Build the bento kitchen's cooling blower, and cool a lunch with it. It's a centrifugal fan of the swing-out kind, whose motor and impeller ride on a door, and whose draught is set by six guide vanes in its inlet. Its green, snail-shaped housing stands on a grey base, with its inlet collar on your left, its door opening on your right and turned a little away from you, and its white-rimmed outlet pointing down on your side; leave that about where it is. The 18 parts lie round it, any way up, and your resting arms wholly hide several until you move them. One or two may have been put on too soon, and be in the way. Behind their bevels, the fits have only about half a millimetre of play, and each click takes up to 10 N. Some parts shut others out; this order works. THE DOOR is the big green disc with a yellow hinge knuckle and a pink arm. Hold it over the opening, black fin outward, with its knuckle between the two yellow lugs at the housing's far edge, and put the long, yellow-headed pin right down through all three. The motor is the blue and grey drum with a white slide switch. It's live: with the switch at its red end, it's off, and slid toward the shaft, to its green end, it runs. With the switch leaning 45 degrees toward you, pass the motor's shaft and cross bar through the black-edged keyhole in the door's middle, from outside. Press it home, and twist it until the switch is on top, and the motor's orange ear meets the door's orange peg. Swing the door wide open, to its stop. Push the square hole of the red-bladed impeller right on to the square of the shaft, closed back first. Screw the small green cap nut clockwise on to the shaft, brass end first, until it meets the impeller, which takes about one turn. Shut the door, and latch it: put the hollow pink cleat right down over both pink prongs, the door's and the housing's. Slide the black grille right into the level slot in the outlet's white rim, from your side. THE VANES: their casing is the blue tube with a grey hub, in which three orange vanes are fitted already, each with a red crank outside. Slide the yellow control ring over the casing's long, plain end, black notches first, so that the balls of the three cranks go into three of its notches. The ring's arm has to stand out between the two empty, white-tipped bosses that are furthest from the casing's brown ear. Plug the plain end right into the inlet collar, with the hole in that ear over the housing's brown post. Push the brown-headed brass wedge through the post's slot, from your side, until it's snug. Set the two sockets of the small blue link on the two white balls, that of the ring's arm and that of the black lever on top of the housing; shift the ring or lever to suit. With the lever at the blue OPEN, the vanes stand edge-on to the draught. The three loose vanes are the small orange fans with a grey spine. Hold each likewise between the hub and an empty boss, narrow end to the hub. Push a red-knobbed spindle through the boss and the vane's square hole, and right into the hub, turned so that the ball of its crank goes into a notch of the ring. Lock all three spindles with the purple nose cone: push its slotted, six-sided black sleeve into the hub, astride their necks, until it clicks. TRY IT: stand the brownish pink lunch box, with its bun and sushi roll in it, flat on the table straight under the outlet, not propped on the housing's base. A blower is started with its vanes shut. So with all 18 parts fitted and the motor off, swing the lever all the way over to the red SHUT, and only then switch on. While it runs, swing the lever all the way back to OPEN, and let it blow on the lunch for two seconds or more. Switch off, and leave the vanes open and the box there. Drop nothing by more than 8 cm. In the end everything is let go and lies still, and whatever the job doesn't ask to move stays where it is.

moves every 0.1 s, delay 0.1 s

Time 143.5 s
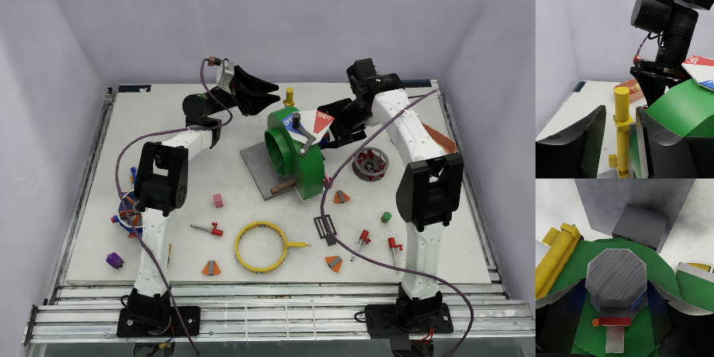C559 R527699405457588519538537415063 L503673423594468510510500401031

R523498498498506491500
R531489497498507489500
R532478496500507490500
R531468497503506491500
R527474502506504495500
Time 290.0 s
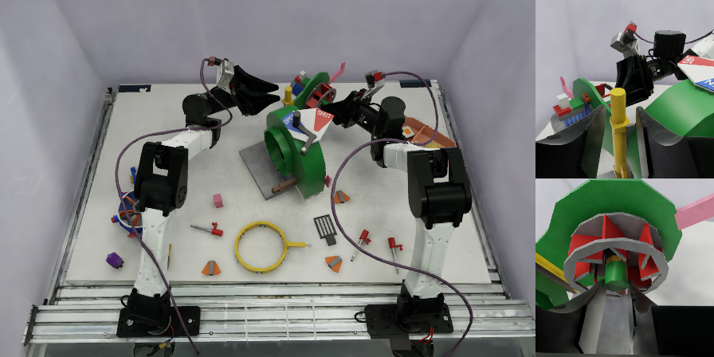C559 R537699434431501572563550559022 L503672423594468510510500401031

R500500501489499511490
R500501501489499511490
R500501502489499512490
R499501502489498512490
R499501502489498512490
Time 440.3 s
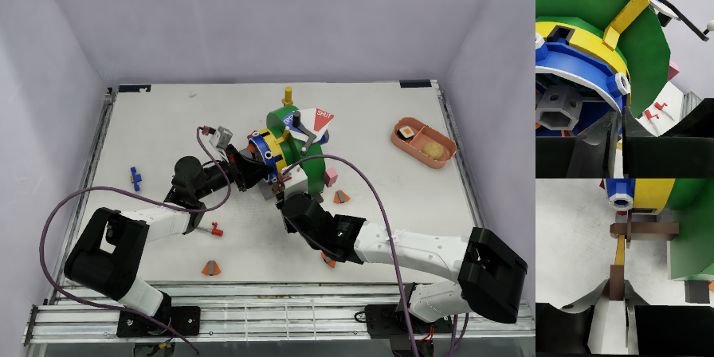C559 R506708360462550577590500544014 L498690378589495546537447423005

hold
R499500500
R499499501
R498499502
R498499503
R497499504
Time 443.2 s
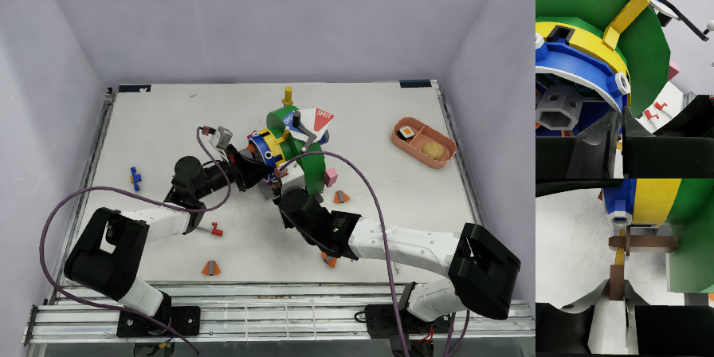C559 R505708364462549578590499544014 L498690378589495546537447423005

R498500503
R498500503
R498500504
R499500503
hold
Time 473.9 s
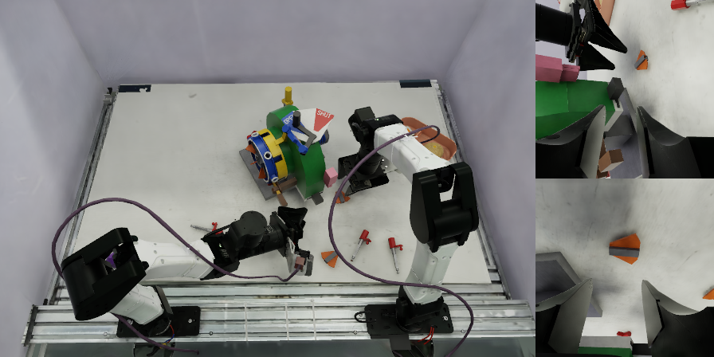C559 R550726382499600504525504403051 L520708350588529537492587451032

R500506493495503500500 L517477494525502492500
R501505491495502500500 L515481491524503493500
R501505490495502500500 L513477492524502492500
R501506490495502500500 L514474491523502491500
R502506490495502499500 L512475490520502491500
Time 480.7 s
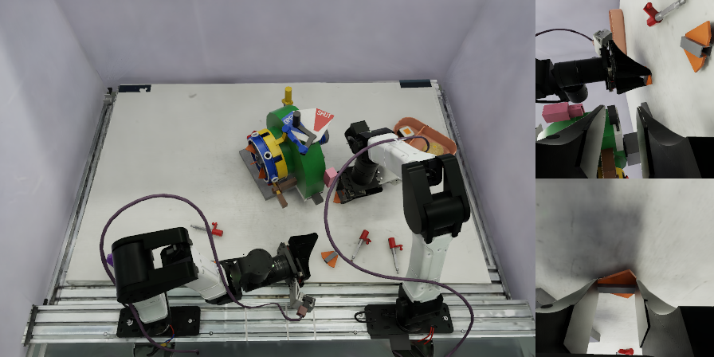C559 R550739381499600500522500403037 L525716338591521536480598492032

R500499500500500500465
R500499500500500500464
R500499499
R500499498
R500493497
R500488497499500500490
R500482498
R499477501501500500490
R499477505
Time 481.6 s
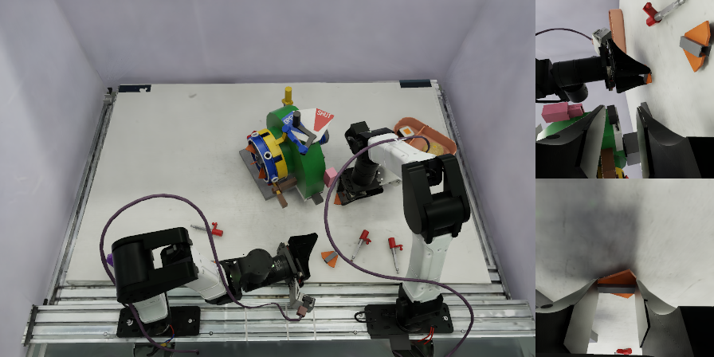C559 R550739380500600497522497403037 L525716338591521536480598492032

R498480507504500501490
R498485505
R499489505
R499489505
R498489505
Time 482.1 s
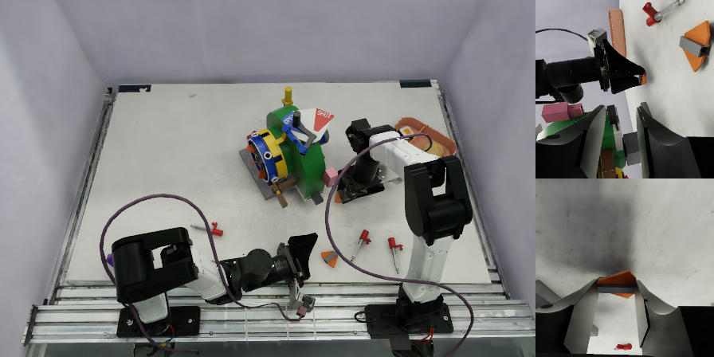C559 R550736380500600498522498403037 L525716338591521536480598492032

R498490505
R499492504
R499496502
hold
hold
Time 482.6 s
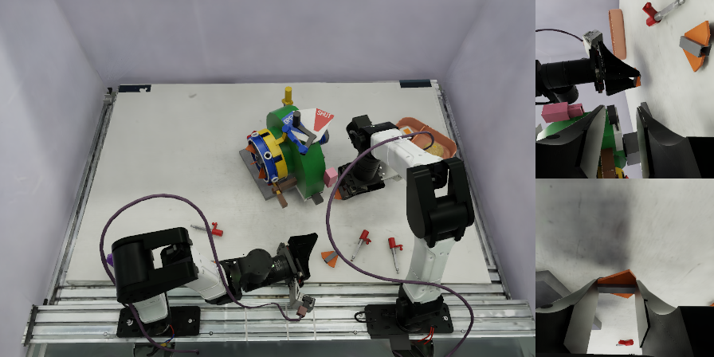C559 R550733381499600501522501403037 L525716338591521536480598492032

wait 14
R500496486499496502490
R499491472498491505490
R499492472498491505490
R500490462498490507490 L503501501
R501491457498490508490 L506501502
R502493447497489509490 L509501503
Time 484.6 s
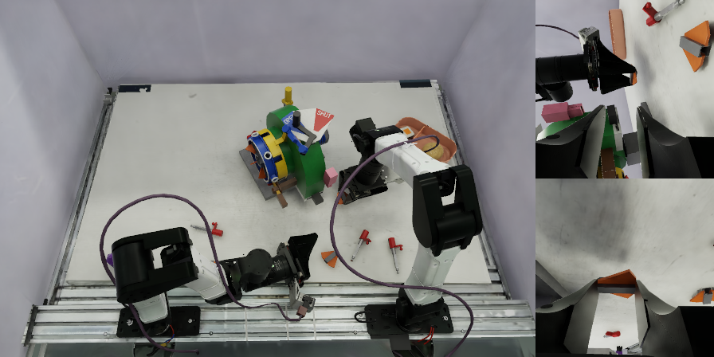C559 R550730374496600500529501404037 L525716338591521536480598492032

R502493458499491508490 L509501503
R496489463499491509490 L513499504
R491488463497492510490 L516496505
R488488458496492510490 L518495505
R489491462495493508490 L515496505
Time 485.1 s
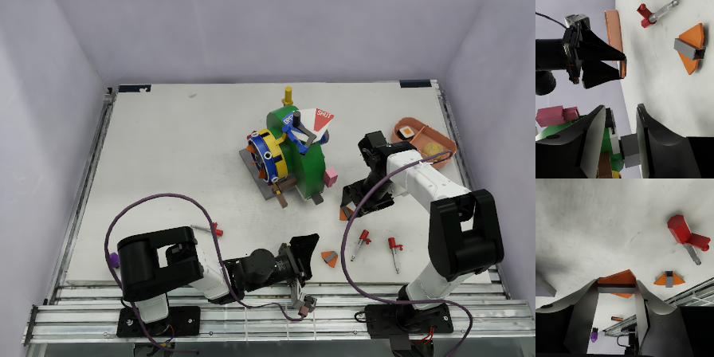C559 R549725361487599500538505408037 L527718338590523536479597491032

R492493463494493506490 L514497505
R495496466494493504490 L515497505
R498499466493493502490 L516496505
R499499470494494502490 L515496504
R500501477495496501490 L516496505
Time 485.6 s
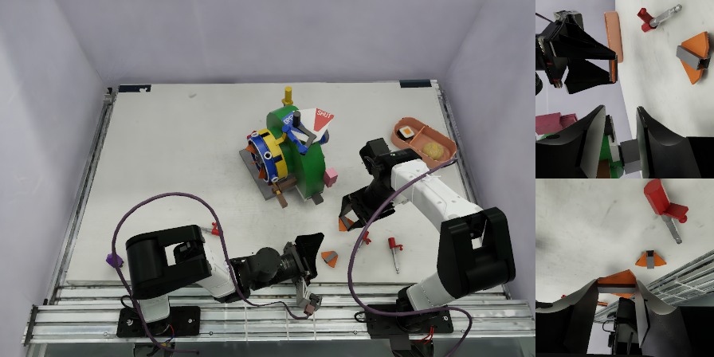C559 R547721352482598497545505411037 L529718339590523536479597491032

R500504482495497501490 L517497504
R500505485496498501490 L518498505
R500505486496498501490 L517498505
R501505487496499501490 L516498505
R501504487496499501490 L516498505
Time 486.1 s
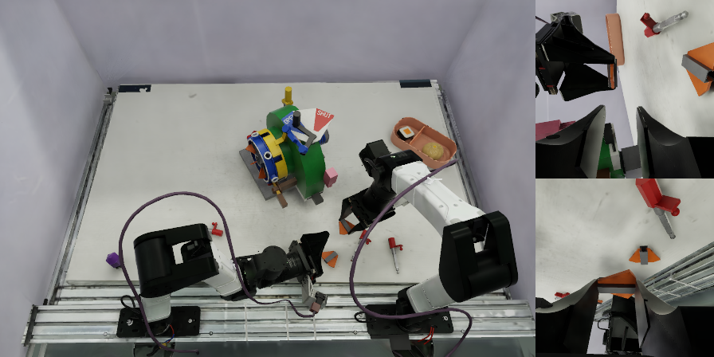C559 R547721350482598496546504411037 L533719340590522536479597492032

R500503489497499501490 L515498504
R500501494 L512499503
R500500497 L509499502
L508498501
L508498501
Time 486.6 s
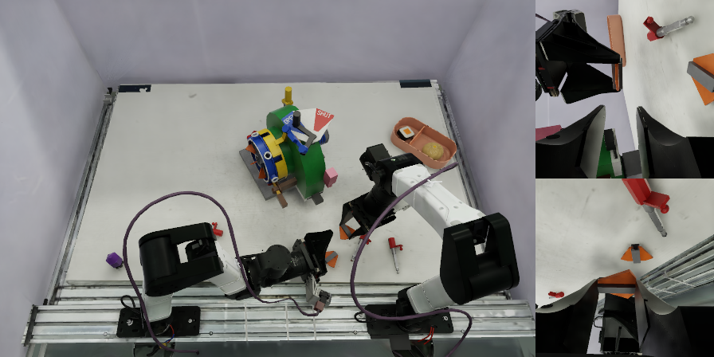C559 R547722347482598493547503412037 L535718341591522536480598492032

L507499501
L504502500
L501503500
L500503499
hold
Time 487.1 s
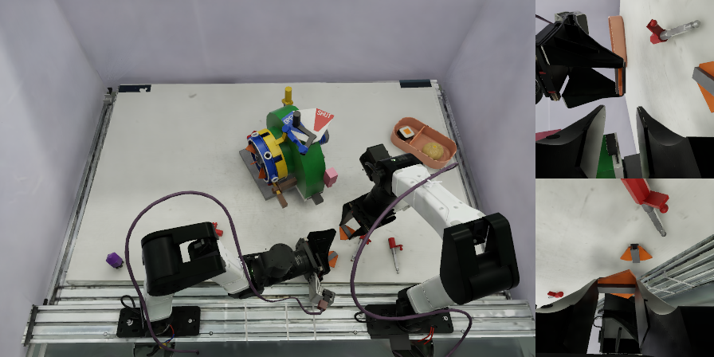C559 R547722347481598493547502412037 L537718342591521536480598492032

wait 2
L504500501
L508501503
L512502505
L513503505
L512503506
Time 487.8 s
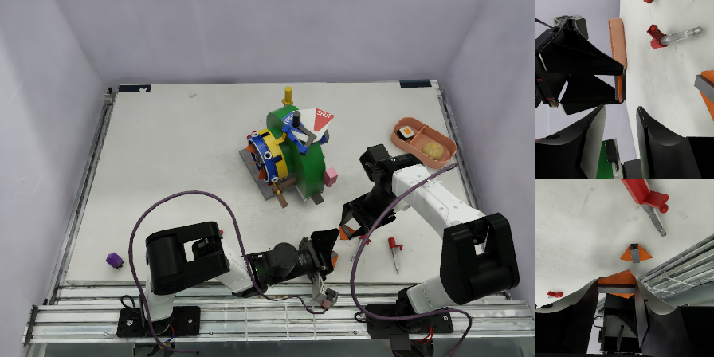C559 R547722347481598493547502412037 L540719342591521536480598492032

L510503505
L508502505
L506502505
L506502505
L505502505
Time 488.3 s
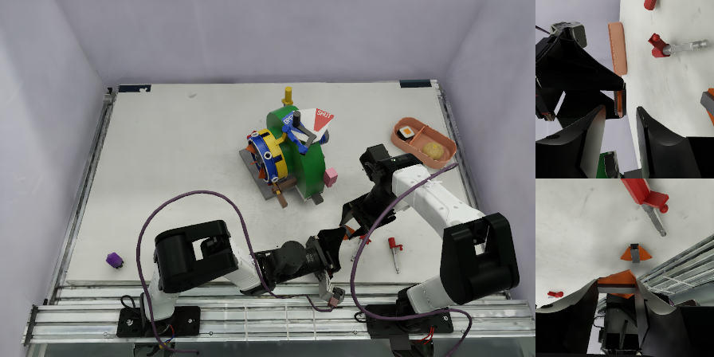C559 R547722347481598493547502412036 L544719343591521535480598492032

L505502505500500499500
L504502505
L503501505
L501498505
L500495504
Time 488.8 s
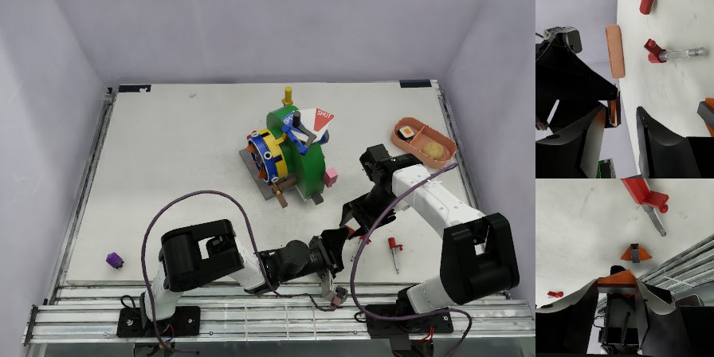C559 R547722347481598493547502412036 L546721344591522535480598492032

L499496504
L499496504
L499496504
L500496504
L500496502
L501496501
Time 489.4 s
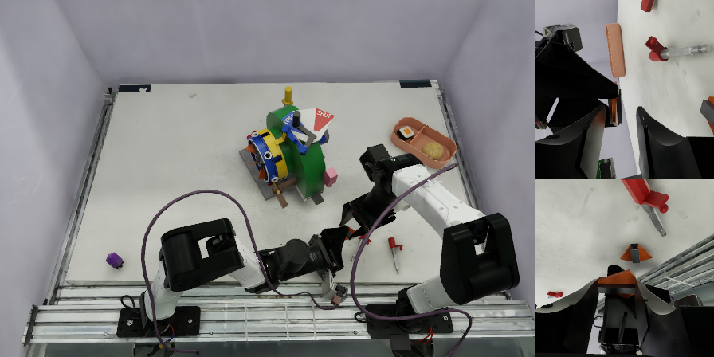C559 R547722347481598493547502412036 L545721345591522535480598492032

L501497500
L501497500
L500498500
hold
hold
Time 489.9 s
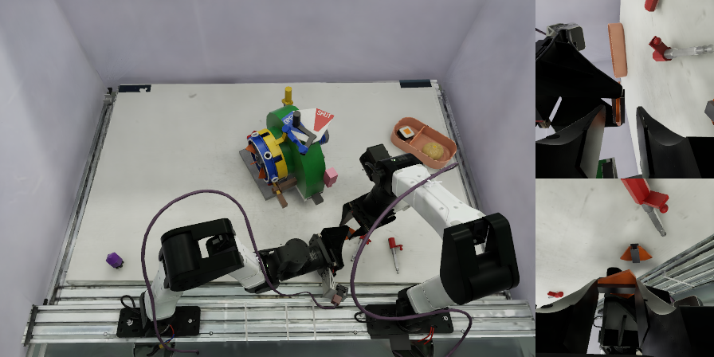C559 R547722347481598493547502412036 L546720345591521535481598492032

hold
hold
hold
L500500500500500501468
L500501500500500501468
L500500500500500501480
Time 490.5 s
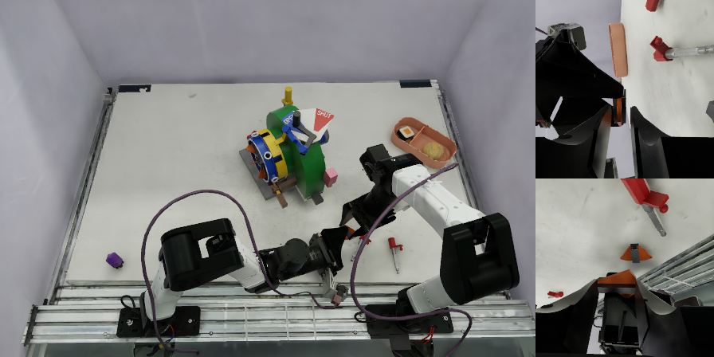C559 R547722347481598493547502412037 L546720345591521535481598492016

L500500500500500500490
L500500500500500500490
L500500500500500500490
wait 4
R499500500500500500515
R500500500500500500515
R500500500500500500514
hold
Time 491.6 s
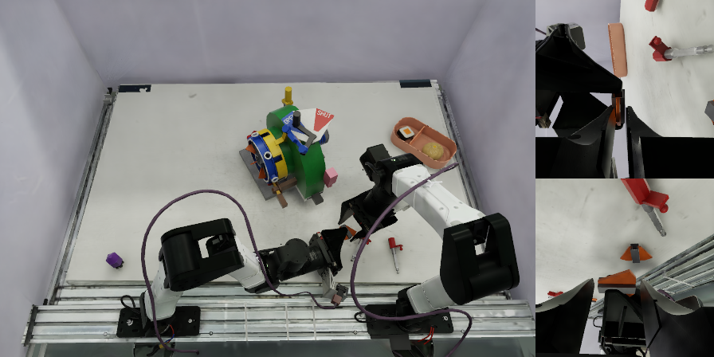C559 R547722347481598493547502412049 L546720345591521535481598492011

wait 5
R501495501
R502490501
R501489501
R501486504
R500484507
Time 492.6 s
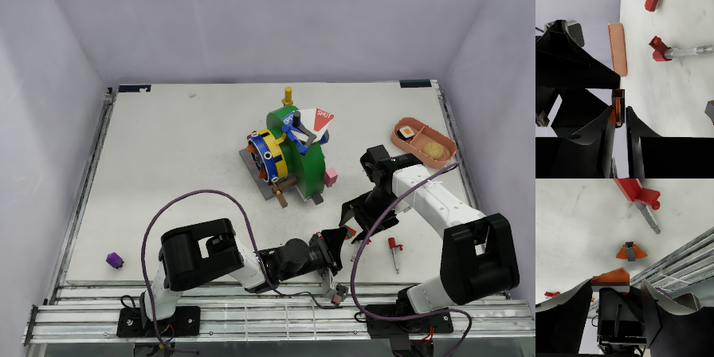C559 R547721346482598490547500412050 L546720345591521535481598492011

R501483507
R501483507
R502483507
R502485508
R502488507
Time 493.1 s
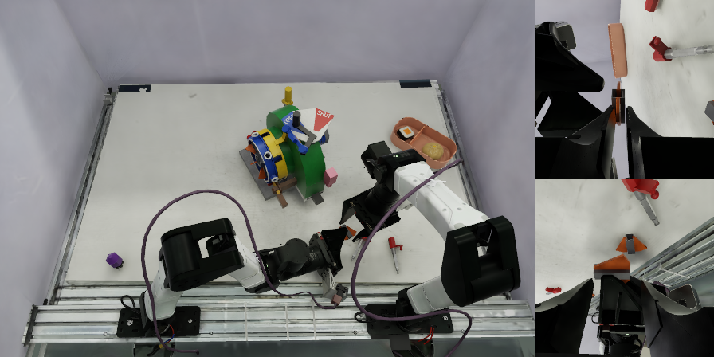C559 R547718346482598490547500412050 L546720345591521535481598492011

R501491507
R501492507
R501492508503500501500
R501492508503500501500
R500493507503500501500
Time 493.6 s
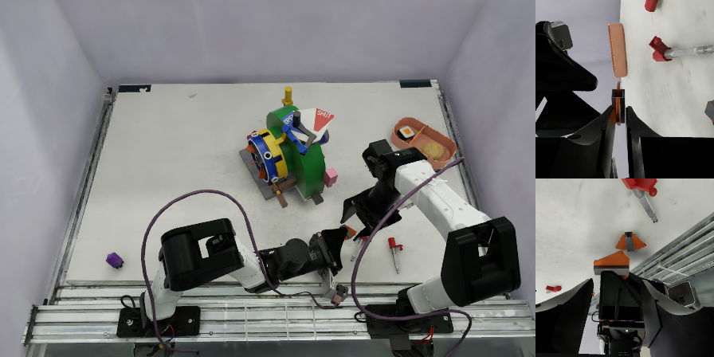C559 R548716346482598490547500412050 L546720345591521535481598492011

R500496504
hold
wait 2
L490498495
L479496490499501500490
R505503500503494498500 L465494486496504501490
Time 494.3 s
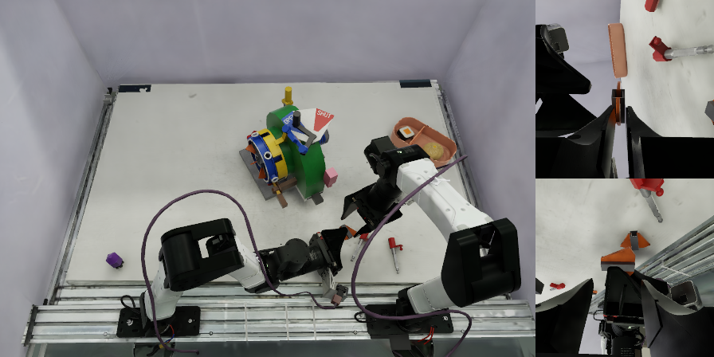C559 R548715347481598492548502412050 L545720344591521535481598492011

R509506499506487496500 L456489484494506501490
R510507499507486496500 L463486487493506499490
R512509498508485494500 L463488491489506498490
R513512497508484494500 L460497491485507500490
R515515496507483492500 L453503491481508501490
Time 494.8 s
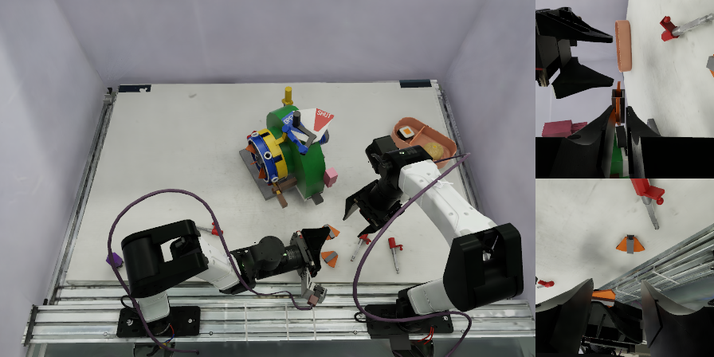C559 R550714347484599497558507419050 L532713342593519531484598489011

R512514497505486494500 L464504491484507501490
R513514497506484493495 L466503490481507498490
R515514495507482492495 L465507489478507498490
R514513495507483492500 L464511490478506499490
R516512495508480490500 L463504493476504496490
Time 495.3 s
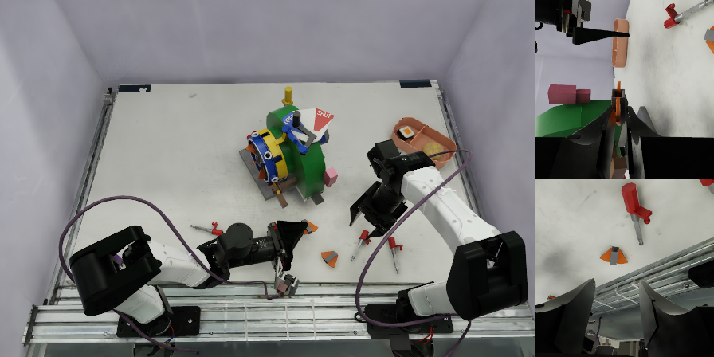C559 R554716346490600502571508430046 L518707344595517524489596474011

R518512495509478489500 L466502491473504493490
R521512494509475487493 L465505493469504493490
R522511494509474486493 L466505495467503492490
R523509497509474485491 L471504495467503491490
R523510498508474485495 L474506495466504491490
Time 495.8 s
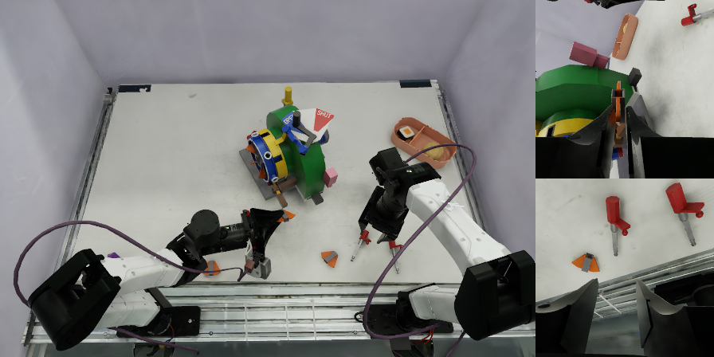C559 R561717342499599510587506451039 L504698348597507523505588453011

R524509499508474484493 L476506496465503491490
R524509501508474484500 L477504498465503491490
R524510504508474483493 L479500500466502490490
R524510507508474483495 L481498502467502489490
R523515511508475483500 L483495505467501489490
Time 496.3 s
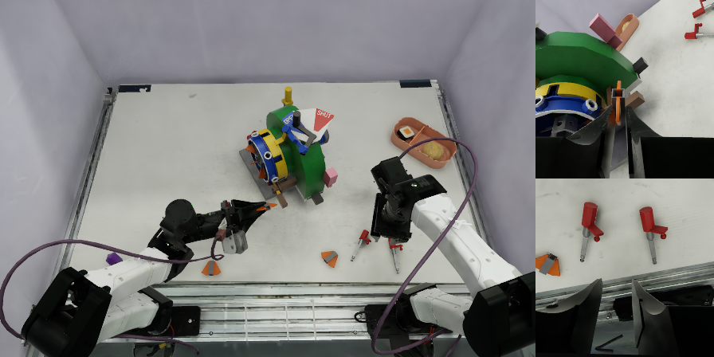C559 R568717341510597521597495478029 L494695352597501525518566427011

R523518515509476483500 L484490508469501488490
R520528515506482486500 L485487512469500487490
R518535514504488489500 L486486515470500487490
R512529512503494493500 L486488517470500487490
R508520511503497495500 L486488517471499487490
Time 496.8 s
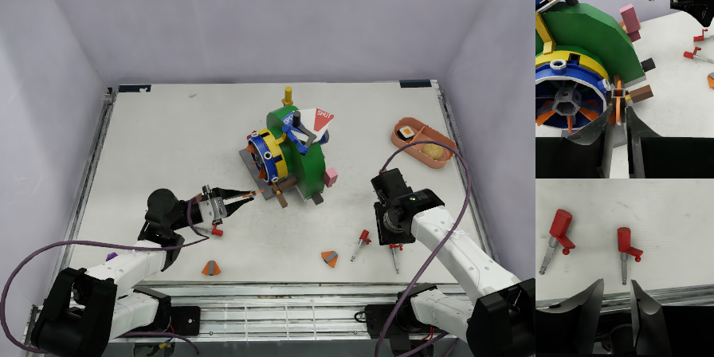C559 R575724342517595528598482501028 L486690359595495530529536411011

R504510511504498497500 L486490518471499487490
R503508509503499497500 L486491519471498487490
R504508506502500497500 L487493521471498486490
R504508505501501497500 L487495522471498486490
R503507503 L488497523471497485490
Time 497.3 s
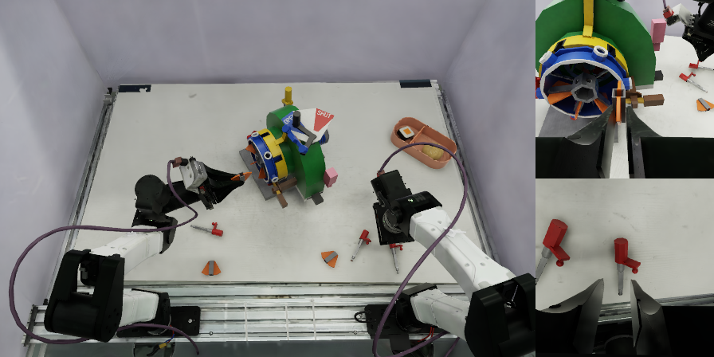C559 R576726344518594530598480503028 L480686369593491537537502407011

R502505502 L488498524472497485490
R501502502 L489499526473496484490
L490501528473495484490
L495504528476495486490
L499504527480495488490
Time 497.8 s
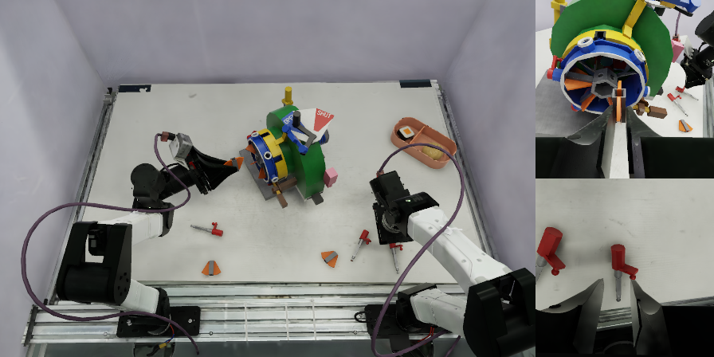C559 R577728345520593531597478502028 L475687378589489544538467413011

L501504524484495490490
L502504519488495492490
L505503514492496494490
L507501510495497497490
L509501508497499498490
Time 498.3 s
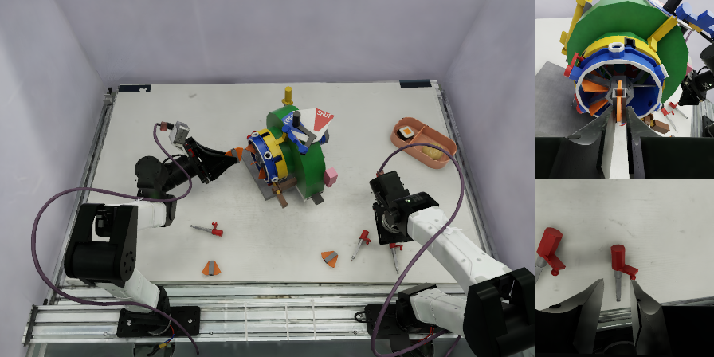C559 R577728345521593531597478502028 L475689386586488549538451422011

L512501506
L512504506
L512506506497500500490
L509505505
L507505504
